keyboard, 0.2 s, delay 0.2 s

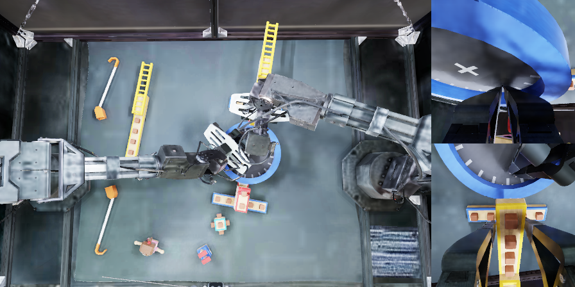R 102 729 155, 1 100 -2, -99 1 17, 31. L 82 792 110, 55 75 38, -67 12 73, 0. Camera 853, -1 99 11, 100 1 0

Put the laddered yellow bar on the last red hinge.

R> x31 L> a1 f2
